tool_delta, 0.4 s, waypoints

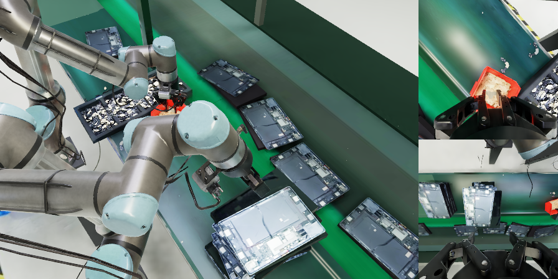R 104 688 455, 37 89 26, -56 -1 83, 87. L -144 1010 988, 0 100 0, -99 0 13, 31. Camera 1096, 1 77 63, 100 -1 0

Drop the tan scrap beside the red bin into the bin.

L490505508499500508469
